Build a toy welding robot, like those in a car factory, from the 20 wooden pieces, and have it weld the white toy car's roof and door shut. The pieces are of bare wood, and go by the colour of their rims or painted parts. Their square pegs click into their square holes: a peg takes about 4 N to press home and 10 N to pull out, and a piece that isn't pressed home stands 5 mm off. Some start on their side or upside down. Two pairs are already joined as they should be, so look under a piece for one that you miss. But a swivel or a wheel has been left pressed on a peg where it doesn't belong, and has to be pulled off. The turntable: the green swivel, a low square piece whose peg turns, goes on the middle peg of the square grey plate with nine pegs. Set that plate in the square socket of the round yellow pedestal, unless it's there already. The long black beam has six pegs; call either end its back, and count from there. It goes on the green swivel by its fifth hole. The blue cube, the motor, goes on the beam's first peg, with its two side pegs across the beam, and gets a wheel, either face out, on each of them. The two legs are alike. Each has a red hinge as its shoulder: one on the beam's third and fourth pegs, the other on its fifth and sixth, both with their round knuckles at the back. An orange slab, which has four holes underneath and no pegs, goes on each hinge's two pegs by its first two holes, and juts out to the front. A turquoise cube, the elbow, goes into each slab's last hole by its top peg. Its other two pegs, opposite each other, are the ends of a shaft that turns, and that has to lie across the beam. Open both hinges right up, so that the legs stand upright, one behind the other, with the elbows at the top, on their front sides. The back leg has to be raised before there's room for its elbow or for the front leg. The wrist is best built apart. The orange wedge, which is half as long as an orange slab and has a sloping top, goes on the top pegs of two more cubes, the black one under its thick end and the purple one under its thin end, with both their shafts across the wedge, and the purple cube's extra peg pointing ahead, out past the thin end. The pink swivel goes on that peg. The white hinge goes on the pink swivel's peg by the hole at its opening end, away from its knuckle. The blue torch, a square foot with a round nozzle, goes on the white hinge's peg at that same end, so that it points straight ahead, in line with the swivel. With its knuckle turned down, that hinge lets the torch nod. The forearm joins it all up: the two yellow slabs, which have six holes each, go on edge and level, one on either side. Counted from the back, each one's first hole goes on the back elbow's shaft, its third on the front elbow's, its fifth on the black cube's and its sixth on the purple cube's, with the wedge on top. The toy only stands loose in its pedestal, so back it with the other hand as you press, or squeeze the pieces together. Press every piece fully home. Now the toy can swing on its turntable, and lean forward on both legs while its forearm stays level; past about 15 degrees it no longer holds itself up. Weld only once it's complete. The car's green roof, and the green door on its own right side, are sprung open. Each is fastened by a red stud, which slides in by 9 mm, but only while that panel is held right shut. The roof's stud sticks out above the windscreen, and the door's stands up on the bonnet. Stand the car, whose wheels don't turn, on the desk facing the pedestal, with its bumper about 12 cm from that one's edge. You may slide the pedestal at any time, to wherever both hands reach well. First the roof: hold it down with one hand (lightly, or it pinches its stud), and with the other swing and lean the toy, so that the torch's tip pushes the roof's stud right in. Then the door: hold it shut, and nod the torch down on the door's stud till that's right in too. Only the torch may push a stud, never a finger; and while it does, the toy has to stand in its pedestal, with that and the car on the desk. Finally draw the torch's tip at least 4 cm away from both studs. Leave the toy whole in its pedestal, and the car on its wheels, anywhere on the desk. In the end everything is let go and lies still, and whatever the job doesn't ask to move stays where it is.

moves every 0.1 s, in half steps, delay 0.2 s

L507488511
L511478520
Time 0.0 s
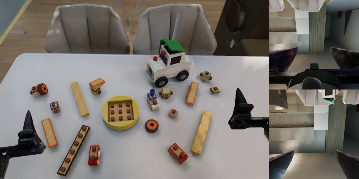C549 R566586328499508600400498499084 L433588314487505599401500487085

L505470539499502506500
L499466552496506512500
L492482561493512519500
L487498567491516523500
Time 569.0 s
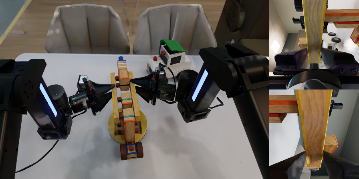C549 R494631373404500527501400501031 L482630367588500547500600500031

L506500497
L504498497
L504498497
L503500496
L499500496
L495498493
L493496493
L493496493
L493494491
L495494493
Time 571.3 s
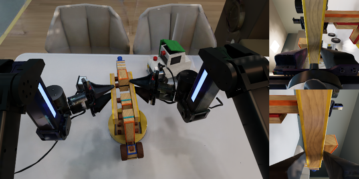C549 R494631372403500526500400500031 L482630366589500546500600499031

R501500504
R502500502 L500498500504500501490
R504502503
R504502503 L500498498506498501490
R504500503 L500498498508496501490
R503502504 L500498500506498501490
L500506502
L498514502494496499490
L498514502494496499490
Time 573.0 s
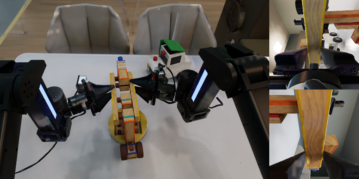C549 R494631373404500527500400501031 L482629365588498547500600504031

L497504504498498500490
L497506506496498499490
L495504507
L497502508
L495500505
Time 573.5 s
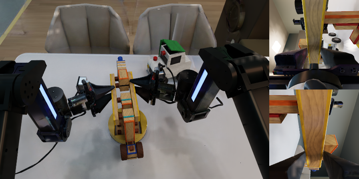C549 R494631373404500526500400501031 L482630365588499547500600501031

L496498503
L496498503
L496498503
L497498504
L497498504
L497498504
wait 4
L500498500
L502498500
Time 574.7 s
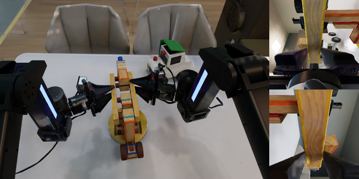C549 R494631373404500526501400501031 L482630366588499547500600501031

hold
L502498500
L504498501
L504498501
L506498501
L508498499
L508498499
L506498501
L504498501
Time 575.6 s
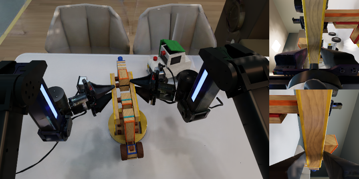C549 R494631373404500526501400501031 L482630366588499547500600501031

hold
hold
R498500500 L504498501
R496500499 L504498501
R496500499 L506500501
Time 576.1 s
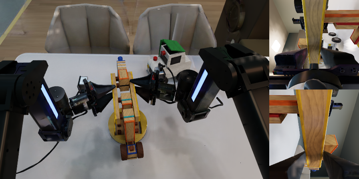C549 R494631373404500526501400501031 L483630366588499547501600501031

R494500499 L504500501
R494500497 L504500501
R494500497 L506500501
R494500499 L506500501
R494500499 L506500503
R494500497 L506500501
R494500499 L504500501
R494500499 L504500503
R494500499 L504500503
R496500499 L504500501
R496500497 L506500501
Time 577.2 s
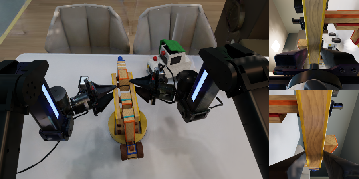C549 R494631373404500526501400501031 L483630366588499547500600501031

R496500497 L504500501
R496500497 L504498501
R497500496 L504500499
R497500496 L504500499
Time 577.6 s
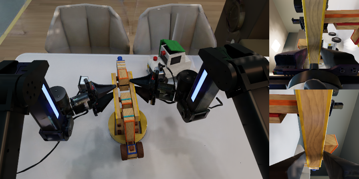C549 R494631373404500527501400501031 L483630367588499548500600501031

R497500496 L504498499
R498500498 L502500498
R500498500500500500490 L498500500498500500490
R500500500500500500514 L498500500498500500521
L498500500498500500521
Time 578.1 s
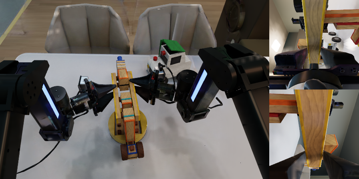C549 R494631373404500528500400501031 L483630367588499548500600501031

L498500500498500500517
R510498503502500500492 L490502501
R512496504502500500490 L490502501
R511498506500502500494 L492502499
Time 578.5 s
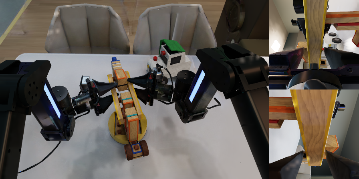C549 R492631372404500527500400501042 L485630367588499548500600501050

R511500508 L494502499
R511500510 L496504499
R507498507 L496504499
R520498501 L485504492
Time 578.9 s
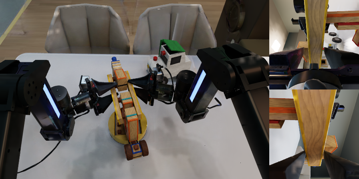C549 R492631372403500526500400501035 L484630367588499548500600501050

R533498494 L474502484
R543500484496504497500 L470482482499502504500
R542504473488504496500 L474462482501502506500
R536510458479506493500 L482448487499504520500
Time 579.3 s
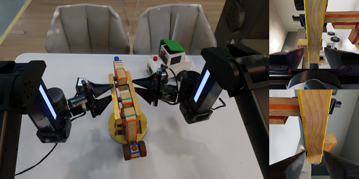C549 R497632371404501528500400502035 L481630365587500549500600499050

R535514450471508490500 L487448488494506529500
R527516449469510490504 L493444489491506537500
R527518451469512488500 L496448483487506539500
R523520451467512488513 L498452486485506540500
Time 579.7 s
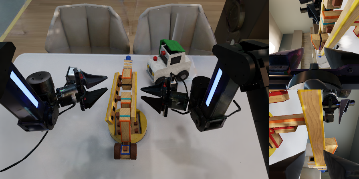C549 R504634362405510531496402518035 L477618364587512547488599498050

R521520450467512488511 L500452488485506540500
R517522450467514488515 L504452486485506540508
R515522450467514488510 L504450486486506541508
R513524449467512490515 L506444487486506541511
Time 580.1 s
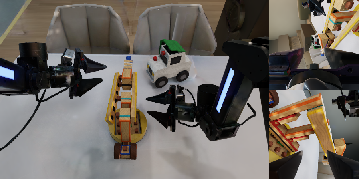C549 R508637352409524534490408539050 L476606362583536542464593491052

R513524449467512490511 L506440487486504541507
R506516467479508493506 L504462488490504527500
R506516467479510493511 L506466489490504527506
R508520457473512490510 L509458493490504533506
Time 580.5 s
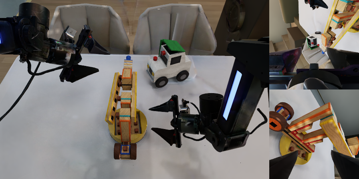C549 R511641342414537534487418556067 L478594361574557536443581487063

R507526446465512489506 L519448492489504535508
R505530446463514489500 L522460489487504535505
R501534444463514489500 L525498491488504533507
R498536443463514487500 L529526494488502531505
